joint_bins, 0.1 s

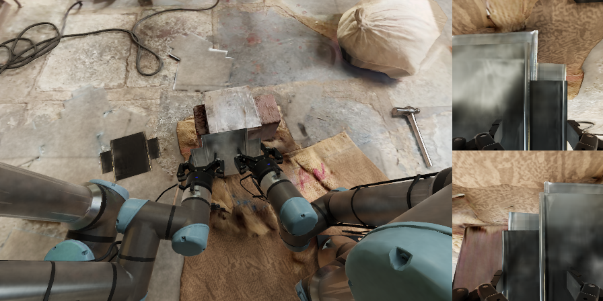R joints 118 -73 156 -229 -97 10, 346 -75 136, 78 28 -56, -29 96 7, 78. L joints -8 -99 150 -128 -34 -111, 316 82 136, 84 1 -55, -7 100 -7, 78. Camera 75 -1 780, 38 1 -93, 1 -100 -1

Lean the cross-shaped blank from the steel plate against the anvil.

128 131 128 124 128 127 226 128 130 128 128 129 126 226
